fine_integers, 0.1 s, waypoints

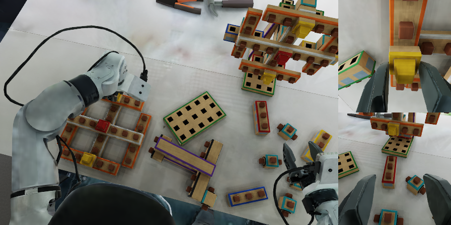R 296 -283 142, 91 28 -32, 29 -96 -1, 54. L 359 191 56, 3 19 -98, -100 6 -2, 30. Camera 90 -33 687, 37 9 -92, 24 -97 0
29564,-28255,14242,-23916,-3522,-17145,5444,35926,19105,5645,-20509,21722,1780,3039

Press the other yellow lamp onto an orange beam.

29574,-28263,14204,-23820,-3584,-17120,5564,35627,19511,5463,-20626,21590,2023,0
